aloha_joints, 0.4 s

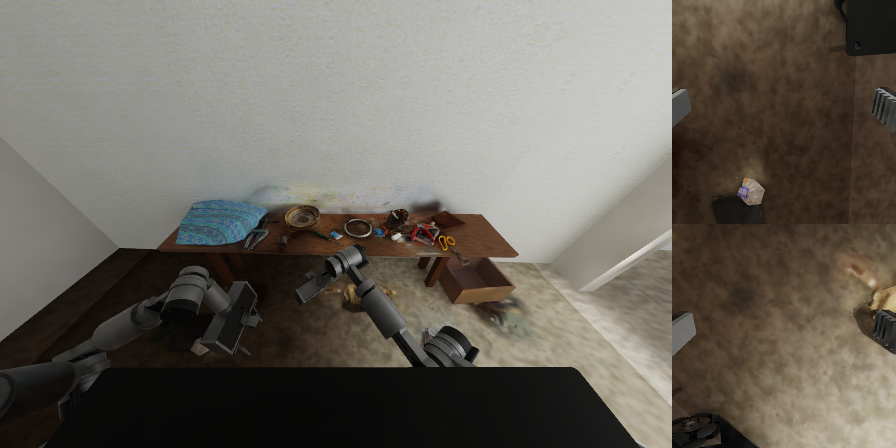R joints 140 -121 -110 -46 0 78 -5, 530 96 95, 32 28 -90, 64 -76 0, 92. L joints -110 -63 149 -131 -38 107 20, 371 263 109, -1 -13 -99, -100 7 1, 92. Torso joints 400. Base. Camera 139 1 753, 77 0 -64, 0 -100 0
[-1.927, -1.106, 2.592, -2.285, -0.661, 1.874, 0.348, 1.00, 2.452, -2.108, -1.918, -0.810, -0.005, 1.361, -0.081, 1.00, 0.400, 0.000, 0.000, 0.000]

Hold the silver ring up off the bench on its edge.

[-1.927, -1.106, 2.592, -2.285, -0.660, 1.874, 0.348, 1.00, 2.452, -2.108, -1.917, -0.810, -0.005, 1.361, -0.082, 1.00, 0.400, 0.018, -0.008, 0.000]
